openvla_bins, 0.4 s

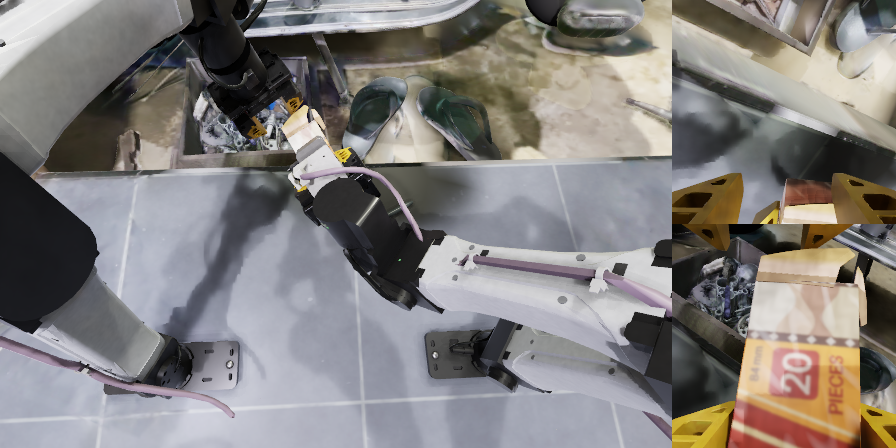R -19 -88 511, -35 -68 64, 81 -56 -16, 53. L -95 -165 492, 22 23 95, 82 -57 -5, 45. Camera 719, 2 -30 -95

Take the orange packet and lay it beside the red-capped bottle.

129 128 128 128 128 128 135 129 128 127 129 129 129 121
